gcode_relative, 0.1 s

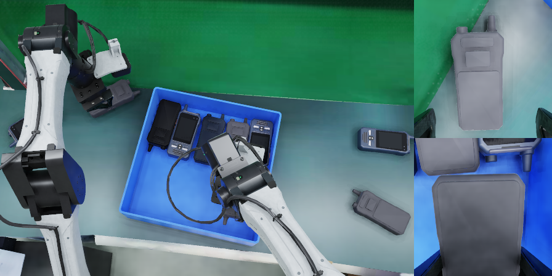R 272 -80 76, 17 -5 -98, -18 -98 2, 54. L 494 248 82, 10 -18 -98, -86 -51 0, 79. Camera 99 -20 949, 32 2 -95, 5 -100 0

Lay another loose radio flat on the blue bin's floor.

T1 G91 G1 X-1.5 Y0.1 Z-1.5 A0.0 B0.0 C0.0 S37.7
T2 G91 G1 X1.4 Y-0.8 Z-3.1 A0.0 B0.0 C0.0 S80.2
